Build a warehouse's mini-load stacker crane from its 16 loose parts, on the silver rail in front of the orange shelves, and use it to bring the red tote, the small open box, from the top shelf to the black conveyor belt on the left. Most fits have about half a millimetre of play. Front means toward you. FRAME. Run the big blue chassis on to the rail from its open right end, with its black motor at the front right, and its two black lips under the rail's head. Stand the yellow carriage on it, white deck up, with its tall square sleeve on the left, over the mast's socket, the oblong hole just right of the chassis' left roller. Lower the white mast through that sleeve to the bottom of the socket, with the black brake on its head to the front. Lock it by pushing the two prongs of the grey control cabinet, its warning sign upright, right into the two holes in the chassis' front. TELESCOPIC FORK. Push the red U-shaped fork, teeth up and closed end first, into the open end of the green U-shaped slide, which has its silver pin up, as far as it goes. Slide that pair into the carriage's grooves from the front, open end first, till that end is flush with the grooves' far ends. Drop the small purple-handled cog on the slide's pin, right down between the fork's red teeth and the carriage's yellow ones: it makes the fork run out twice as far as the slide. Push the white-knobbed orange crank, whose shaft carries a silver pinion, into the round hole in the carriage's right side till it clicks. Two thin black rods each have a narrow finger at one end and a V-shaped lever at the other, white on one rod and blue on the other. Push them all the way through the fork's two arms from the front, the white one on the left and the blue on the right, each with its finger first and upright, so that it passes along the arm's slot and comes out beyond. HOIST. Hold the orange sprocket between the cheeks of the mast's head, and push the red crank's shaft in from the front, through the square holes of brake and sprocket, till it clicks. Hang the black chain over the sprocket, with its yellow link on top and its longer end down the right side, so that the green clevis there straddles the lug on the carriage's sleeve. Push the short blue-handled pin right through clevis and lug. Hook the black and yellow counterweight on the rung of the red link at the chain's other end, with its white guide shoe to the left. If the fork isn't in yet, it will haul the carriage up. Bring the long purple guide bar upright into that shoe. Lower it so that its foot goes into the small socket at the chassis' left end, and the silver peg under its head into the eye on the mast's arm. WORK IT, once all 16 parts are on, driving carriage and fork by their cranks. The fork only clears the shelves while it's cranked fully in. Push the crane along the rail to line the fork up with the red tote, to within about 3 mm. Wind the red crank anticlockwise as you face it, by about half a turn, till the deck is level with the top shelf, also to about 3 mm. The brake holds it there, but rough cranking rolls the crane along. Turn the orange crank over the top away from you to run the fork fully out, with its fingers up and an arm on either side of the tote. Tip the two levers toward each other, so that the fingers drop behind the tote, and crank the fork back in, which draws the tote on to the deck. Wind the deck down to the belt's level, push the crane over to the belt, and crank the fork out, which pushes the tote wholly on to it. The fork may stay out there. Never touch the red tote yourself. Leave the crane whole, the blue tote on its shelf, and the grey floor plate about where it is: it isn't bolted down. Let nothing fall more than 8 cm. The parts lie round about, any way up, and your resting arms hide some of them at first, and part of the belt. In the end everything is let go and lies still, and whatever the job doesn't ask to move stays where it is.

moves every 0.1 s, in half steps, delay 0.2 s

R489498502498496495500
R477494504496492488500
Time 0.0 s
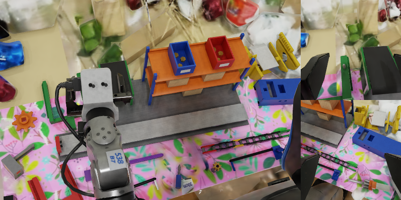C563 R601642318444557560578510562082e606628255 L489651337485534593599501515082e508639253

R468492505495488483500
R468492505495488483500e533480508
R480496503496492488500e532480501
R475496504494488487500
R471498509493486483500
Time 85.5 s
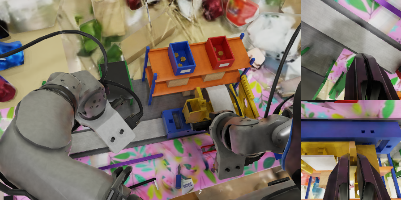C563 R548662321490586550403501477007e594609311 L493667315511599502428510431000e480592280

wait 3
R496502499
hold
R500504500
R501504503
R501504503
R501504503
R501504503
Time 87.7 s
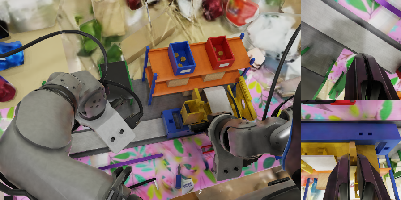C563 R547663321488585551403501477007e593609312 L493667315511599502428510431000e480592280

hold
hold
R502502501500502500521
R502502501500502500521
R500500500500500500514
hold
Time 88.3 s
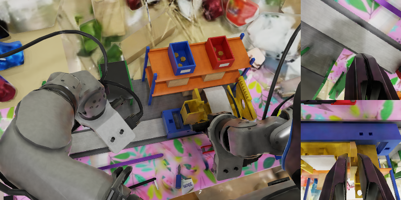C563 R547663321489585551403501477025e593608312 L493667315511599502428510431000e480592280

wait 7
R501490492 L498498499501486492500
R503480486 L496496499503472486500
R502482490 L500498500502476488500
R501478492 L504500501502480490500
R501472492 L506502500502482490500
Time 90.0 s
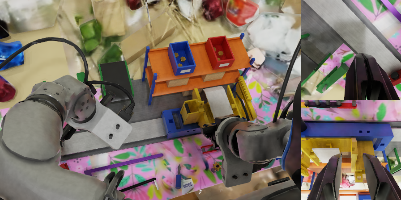C563 R549656316489586550403501477026e593606312 L491666315521597508449518416000e478593276

R502504494 L485496505504456482500
L485496505504456482500
L483496505504458484500
L483498505504458484536
Re489486507 L480496503504458484536
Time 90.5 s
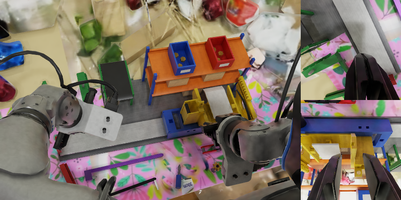C563 R549656317489585551403501477026e592604314 L487666315528594518480524405000e475593271

Re487484508 L476496502504456484525
R501502498 L474496501504456484506
R502506494 L472498501503456486500
L471498498502458488500
L479498499501470492500
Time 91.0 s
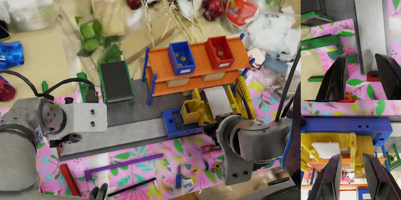C563 R549656317489585551403501477026e590603315 L481665315530591529514526405034e474594267

L480498497501472492500
Re489488507 L474500495501470492500
Re487484508 L475500493501472492500
L474500495503472492500
R505504498 L469500493502468494500
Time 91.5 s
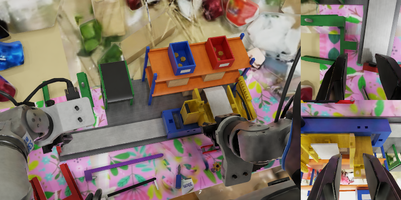C563 R548655317488585552403501477026e589602315 L476665314528589536536525410034e473593264

L469500493502470494500
L472500490500470494500
L472500490500470494500
Re490486505 L468500488500468494500
Re487484506 L471500485500470494500
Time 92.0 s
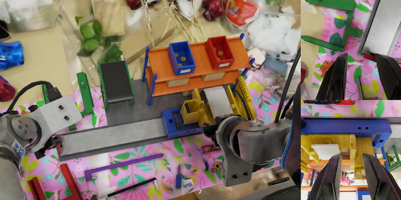C563 R549656316489585551403501477026e588601316 L469664313523588543555525420034e472593261

L469500485500470494500
R503502497 L468500482500468494500
L470502483500470494500
L466502481499470496500
L469502480499470496500
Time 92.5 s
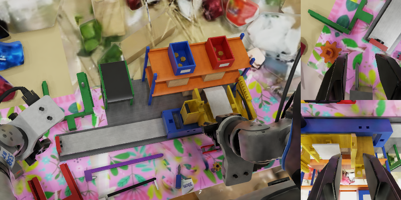C563 R549656317489585551403501477026e586599316 L463664309516587547572522435034e471593258

Re488490504 L474500484499478497500
Re486488503 L476502483499478496500
L475502480499476496500
R503504499 L468502476499472496500
L473500480499478497500
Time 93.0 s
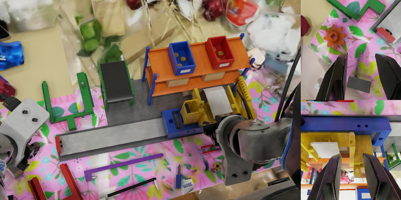C563 R549655317489585551403501477026e585598317 L458664306511586550583519448034e471592255

L476502478499478497500
L470502476499474497500
L470502472497472497500
Re489490502 L477502477497478497500
Re486488503 L475502476497478497500
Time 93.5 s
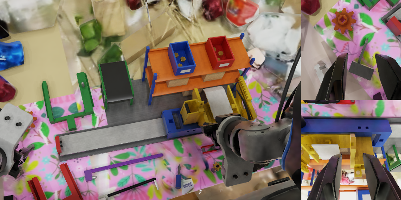C563 R549656316489585551403501477026e585597317 L453663302505586551591517463034e471591253

L474502471499476497500
R505502498 L469502469499472497500
L474502473499476497500
L478502473497476497500
L471500468496474499500
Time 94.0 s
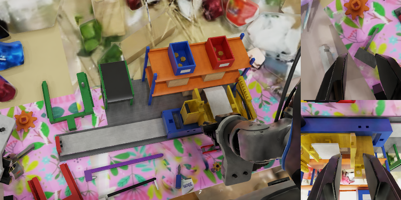C563 R549656317489585551403501477026e583596317 L449663298499586551596514478034e471590251

L471500464496472499500
L479504469497478497500
Re491492501 L480502467497478497500
Re489492502 L477502464497476497500
L473500463497474497500
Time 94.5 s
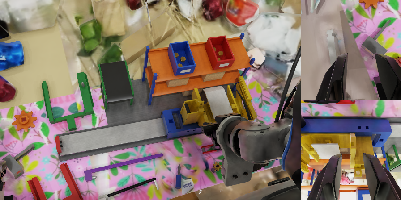C563 R548655317489585551403501477026e583596317 L444663294493586550599512494034e471589249

R501504496 L479504465497476497500
L479502465496478499500
L479502465496478499500
L483502466496480499500
L486504467496482499500
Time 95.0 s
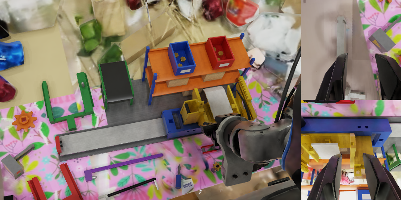C563 R548656317489585551403501477026e582595317 L440662289487586549599510510034e471589247

L486504467494484498500
L488506470494486498500
L488506470494488500500
L485504471496488501500
Re491492501 L486504469496488501500
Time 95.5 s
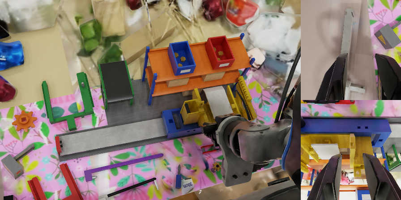C563 R548656316489585551403501477026e581595317 L439662286484587547598508518034e472588246

Re491492501 L488504470496488501500
L487502472496488501500
L489504472496488501500
L491506471494490498500
L491504471494490498500
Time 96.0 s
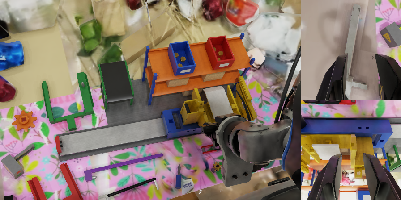C563 R549656317489585551403501477026e580595317 L437661284482587546597507525034e472587245

L489504471494488500500
L488502470494488500500
L488504470496488501500
L489504471496488501500
L490504475496492501500
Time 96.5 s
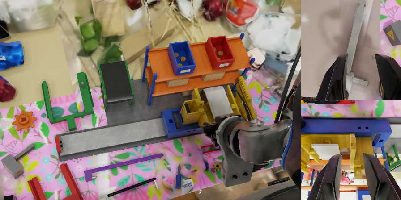C563 R549656316489585551403501477026e580595317 L437661281480587545595506530034e472587245

L492502480496494501500
L494504481496496501500
L494504481496496501500
L493504483
L493504483
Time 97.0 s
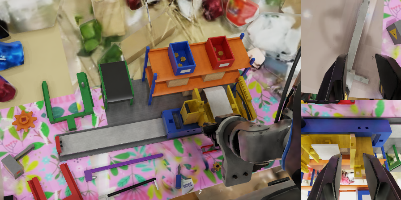C563 R549656316489585551403501477026e580595317 L436661280479587544594506533034e472587244

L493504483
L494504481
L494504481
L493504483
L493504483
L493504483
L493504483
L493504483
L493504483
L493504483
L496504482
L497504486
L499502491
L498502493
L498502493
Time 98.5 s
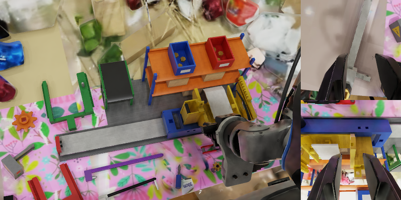C563 R549656316489585551403501477026e580595317 L436661279479588543594506534034e472587245

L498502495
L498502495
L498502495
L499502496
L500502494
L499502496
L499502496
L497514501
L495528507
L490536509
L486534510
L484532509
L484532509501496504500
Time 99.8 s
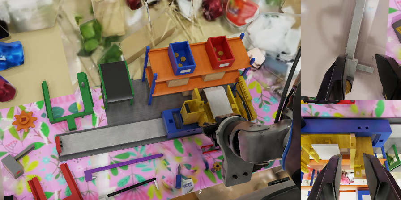C563 R549656316489585551403501477026e580595317 L435668281480588542594506533034e471591248

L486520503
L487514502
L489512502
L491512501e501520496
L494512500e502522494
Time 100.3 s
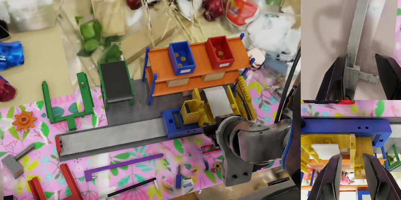C563 R549656316489585551403501477026e580595317 L434673283478588543594507535034e471597252

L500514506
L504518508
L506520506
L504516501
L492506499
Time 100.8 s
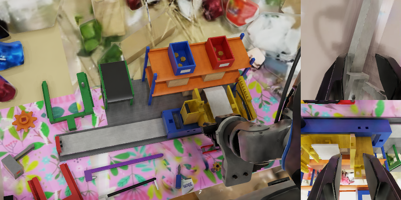C563 R549656316489585551403501477026e580595317 L433676285478588543593506535035e472601252

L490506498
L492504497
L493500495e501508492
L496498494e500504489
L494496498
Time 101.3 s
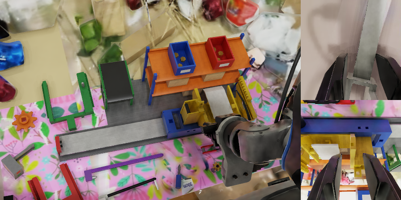C563 R549656316489585551403501477026e580595317 L433678285478588543593506535035e472604254

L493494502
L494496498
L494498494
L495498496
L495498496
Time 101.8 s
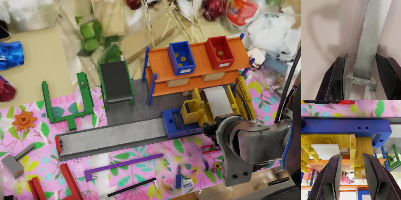C563 R549656316489585551403501477026e580595317 L433678285478588543593506535035e472605253

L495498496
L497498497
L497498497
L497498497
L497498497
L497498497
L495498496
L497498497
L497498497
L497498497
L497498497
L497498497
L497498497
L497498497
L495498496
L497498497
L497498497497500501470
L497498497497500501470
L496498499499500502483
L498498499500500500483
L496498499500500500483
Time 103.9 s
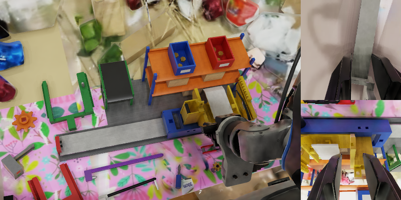C563 R549656316489585551403501477026e580595317 L433678285478588542593507535023e472605253

L496498499
L496498499
hold
hold
L498498499499500502514
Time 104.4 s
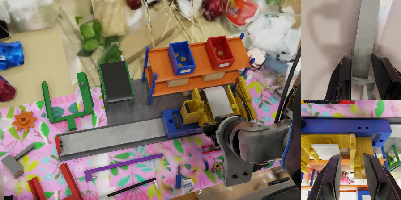C563 R549656316489585551403501477026e580595317 L433678285478588542593506535023e472605253

L498498499499500502513
L498498499499500502509
hold
hold
hold
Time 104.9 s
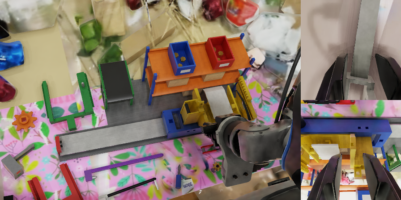C563 R549656316489585551403501477026e580595317 L433678285478588542593507535034e473605253

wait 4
L498502506503508497500
L498504510506516494500
L494502511509520493500
L492502505509520493500
L490502498505512498500
L483496489
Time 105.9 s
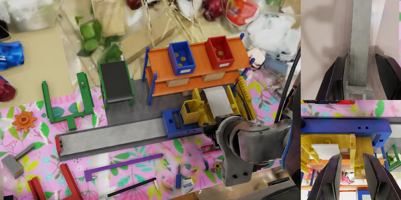C563 R549656316489585551403501477026e580595317 L434679288488586549597499525035e474610256

L500500500500500500500
L500500500
hold
hold
hold
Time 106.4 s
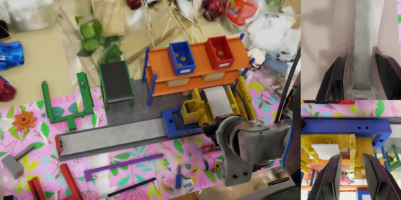C563 R549656316489585551403501477026e580595317 L432679288488585551597500523035e478616259

hold
hold
L501502498498500499475
L501502498498500499475
L501502498500500500486
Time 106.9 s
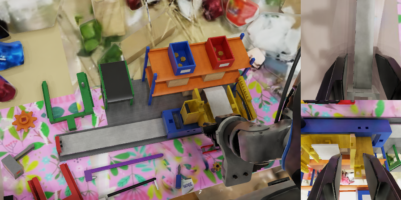C563 R549656316489585551403501477026e580595317 L432678288488586550597500523024e478616259

L500502500500500500488
L500502500500500500488
L500502500500500500488
hold
hold
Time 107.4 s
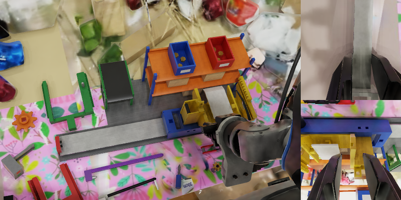C563 R549656316489585551403501477026e581594317 L432678288488586550597500523022e477615259

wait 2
R508490503 L500496500
R513480505 L500492500
R516474502 L502490501
R516474497 L502486501e474456471
R516478497 L505486504e479460475
R545464506 L509468510
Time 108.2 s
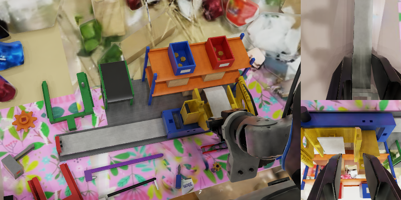C563 R551651318489585552402501478026e586589317 L431677287487586549597501524022e476612257

R574446512 L507448509
R570460506 L508452513499506502490
R545490489492494499500e575476470 L522476523499510502490
R530506483490492498500e557498472 L522488523497512503490
R525500494496494501500 L514484516496510505490
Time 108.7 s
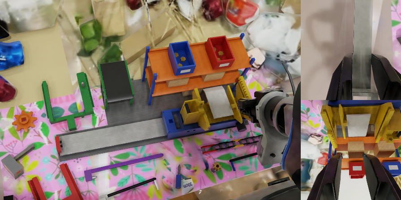C563 R564643322491585552402502481026e600578313 L433670288488586549598502522022e472601252

R518496496497490501500 L513484517495510507490
R523498496497492501500 L513484517495510507490
R527500495496494499500 L513484517495512507490
R519502494496494499500e534500472 L508486513499508504490
R518508496e531508473 L509486512499508504490
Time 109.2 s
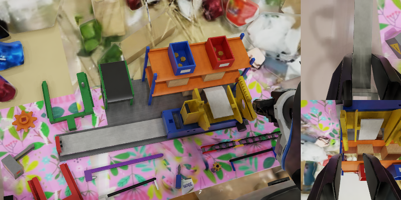C563 R571642323490585552402501480026e610577307 L435668291487588546599507515022e471597251

R518512502 L510484514498508506490
R522512510 L513482517499512508490
R524516509 L513484517499512508490
R530520506 L513484517499512508490
R532520505 L512484519497512508490
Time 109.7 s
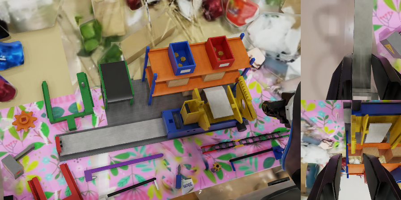C563 R576644323489586550402500478026e616576301 L437666292486589543599511508022e471595251

R534518506 L513484517497512508490
R525516503 L509486516500508506490
R521522501 L510484514500508506490
R521526501 L510482519502510507490
R524530504 L512482519502512507490
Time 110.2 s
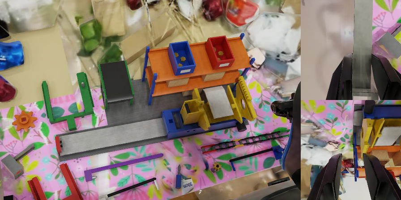C563 R581647325489586550402500478026e619577298 L439665293485590541599516502022e471593251

R523528506e506516496 L514482520502512507490
R523530506e507518498 L514482520499512508490
R519524513 L514482520499512508490
R515520516 L514482520501514509490
R514516509 L508482518502510507490
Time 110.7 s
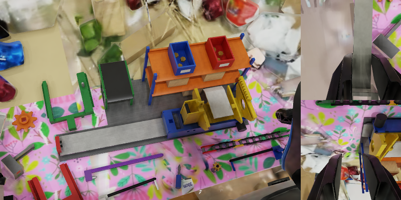C563 R586654325490587549402501478026e619579298 L442663295484590540598521494022e471591250

R506510502496504494500 L513478524503514510490
R499504496488508487500 L519476528502520513490
R499502491481512482500 L527472531500524517490
R498502489483512488500 L522474527501520515490
R501504485481514489500 L522474527501520515490
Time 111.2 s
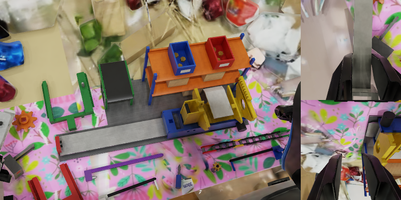C563 R586655327495588547402505480026e618580300 L445661297481590539595527483022e471590250

R502504488478516490500 L523472532503522516490
R502502488476516491500 L526470533504526518490
R505502491482514491500 L521474529505520515490
R502500490482514496540 L521472529505522515490
R495498490479516499540 L524470532507524517490
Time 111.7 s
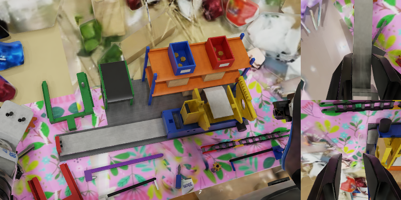C563 R586655324505594534401509489026e615579303 L449658299477589539588536469022e471588249

R493496489477518500539 L528466536506526519490
R495498492483514500520 L523472532505520515490
R491496490482514504508 L521472531507520515490
R484492492480516508500 L524470532508524518490
R477490492477518511500 L532468535510530519490
